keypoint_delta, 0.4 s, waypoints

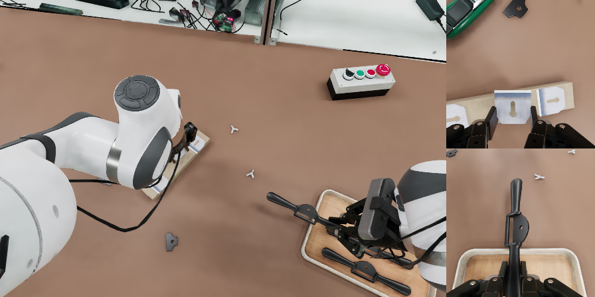R 256 709 164, -51 82 25, 44 0 90, 19. L -119 715 352, 3 98 19, 72 -15 68, 44. Camera 771, 0 89 46, 100 0 0

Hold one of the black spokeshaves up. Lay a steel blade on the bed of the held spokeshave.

R401499517509499518492499484 L493502491492504471536487566
